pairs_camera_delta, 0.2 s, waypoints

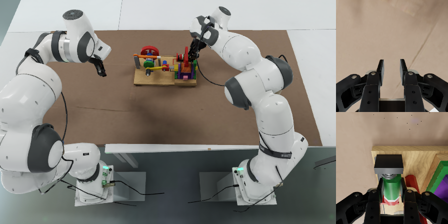R 129 -337 1250, -39 38 84, -3 91 -42, 30. L -321 -197 1030, 2 41 91, 32 86 -40, 28. Camera 1049, -2 -42 -91

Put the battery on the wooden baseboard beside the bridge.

R: position x=+2 y=+4 z=+13 rotation rx=-0.6 ry=+8.3 rz=-3.9 grip=-30 | L: position x=+0 y=+0 z=+0 grip=-1
